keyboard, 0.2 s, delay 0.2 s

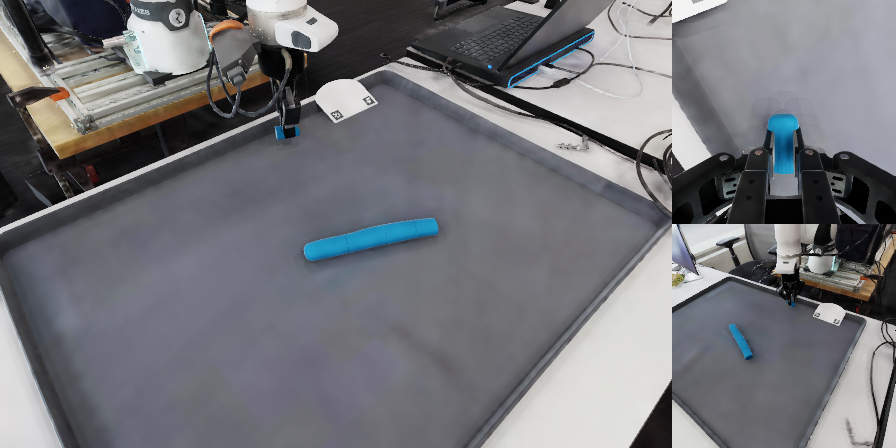R -84 442 674, 0 100 1, 29 1 -96, 16. Camera 478, 1 71 70, 100 -1 0

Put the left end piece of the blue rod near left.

> f1 x16
